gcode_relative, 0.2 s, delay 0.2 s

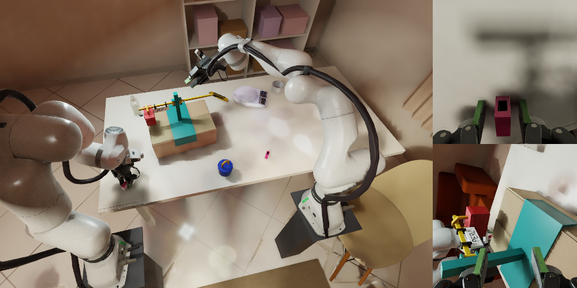R 682 -2 271, -15 85 -50, 35 -43 -83, 50. L 308 407 17, -20 16 -96, -60 -80 -1, 37. Camera -306 84 1084, 57 -13 -81, -23 -97 0

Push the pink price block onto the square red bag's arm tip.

T1 G91 G1 X0.0 Y0.0 Z0.0 A0.0 B0.0 C0.0 S50.4
T2 G91 G1 X-0.2 Y-0.4 Z0.0 A0.0 B0.0 C0.0 S0.4
